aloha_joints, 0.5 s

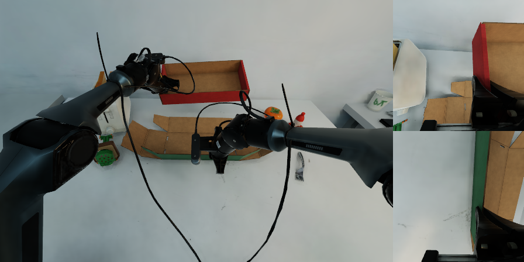R joints 38 109 -75 -13 36 -45, 373 -37 68, 41 14 -90, 91 -2 41, 2. L joints -17 125 -120 16 42 -29, 592 147 196, 74 -5 -67, 0 -100 7, 8. Camera 15 32 512, 73 -2 -68, -1 -100 2
[-0.300, 2.177, -2.100, 0.282, 0.738, -0.504, 0.08, 0.663, 1.902, -1.314, -0.230, 0.626, -0.788, 0.02]

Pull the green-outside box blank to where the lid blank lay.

[-0.300, 2.177, -2.100, 0.282, 0.738, -0.504, 0.00, 0.835, 1.693, -1.023, -0.379, 0.576, -0.510, 0.00]
